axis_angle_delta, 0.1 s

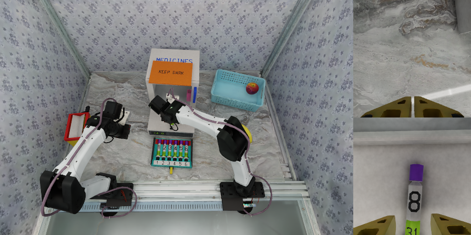R 341 18 134, 53 -3 -85, -7 -100 0, 27. L 246 249 141, 33 -8 -94, -22 -98 0, 0. Camera -161 -1 978, 50 0 -86, -1 -100 0

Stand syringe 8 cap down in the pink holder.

right position: 0.4 0.4 -2.4; rotation: 0.10 0.02 -0.99 4.4; gripper: 2.8
left position: 0.0 0.0 0.0
